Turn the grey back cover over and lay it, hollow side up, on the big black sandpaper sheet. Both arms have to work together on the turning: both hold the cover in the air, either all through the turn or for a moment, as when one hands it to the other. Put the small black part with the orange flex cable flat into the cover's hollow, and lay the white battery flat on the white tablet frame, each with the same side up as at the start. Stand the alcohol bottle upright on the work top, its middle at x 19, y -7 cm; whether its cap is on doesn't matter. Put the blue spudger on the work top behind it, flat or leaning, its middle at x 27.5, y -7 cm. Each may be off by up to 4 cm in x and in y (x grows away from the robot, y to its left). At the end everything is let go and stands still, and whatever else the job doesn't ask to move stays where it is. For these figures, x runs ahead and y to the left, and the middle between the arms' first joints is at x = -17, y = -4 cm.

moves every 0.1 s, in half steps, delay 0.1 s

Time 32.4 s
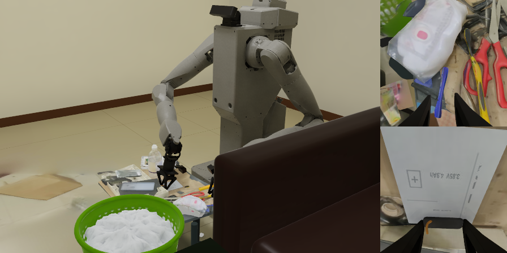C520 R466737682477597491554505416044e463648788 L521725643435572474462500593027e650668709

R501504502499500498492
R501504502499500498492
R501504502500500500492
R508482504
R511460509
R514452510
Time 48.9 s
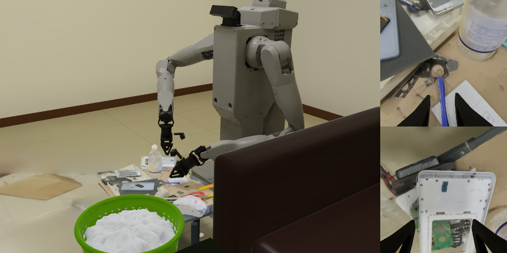C520 R466719751502600500504499400066e464624852 L474727695426565520525499597029e621677692

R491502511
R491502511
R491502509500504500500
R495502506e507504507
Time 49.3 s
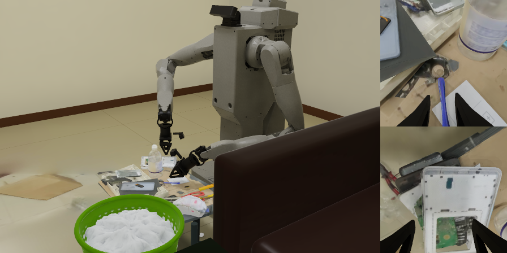C520 R465719753501600500502500400066e464623853 L474727695426565519525499597029e621677692

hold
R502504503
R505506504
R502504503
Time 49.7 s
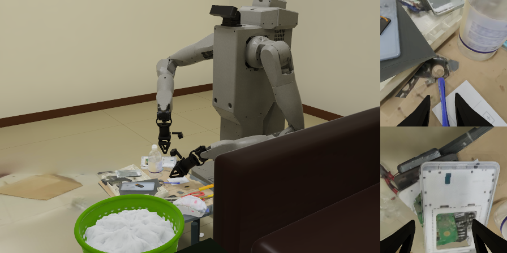C520 R464719752501600499500499400066e465624854 L473727695426565519525499597029e621678693

R502504503
R501504502
R501504502
R501504502
hold
L504520502498496494496
L510540500495490486500
L510548503497488485500
L509546506498492487500
L506530505499496491500
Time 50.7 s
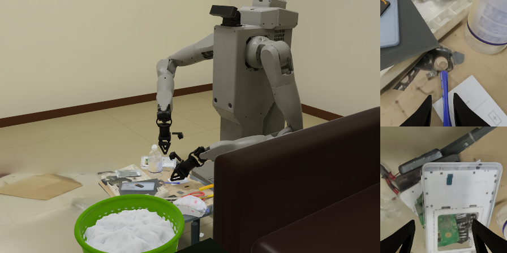C520 R464719753501600499500499400066e465624854 L474732694430570514519499598025e620678695

L503524500
L501524502
L503520500
L501510502
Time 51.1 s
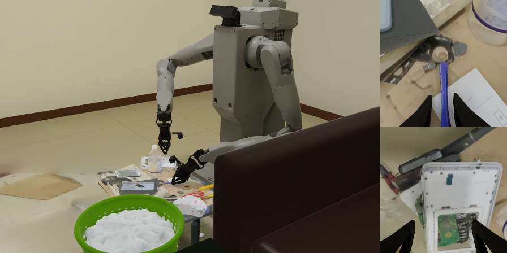C520 R464719753501600499500499400066e465624854 L475736694432572513518499598025e619678697

L502510503499500498475
L502508503499500498475
L503508505500500497489
L505510507
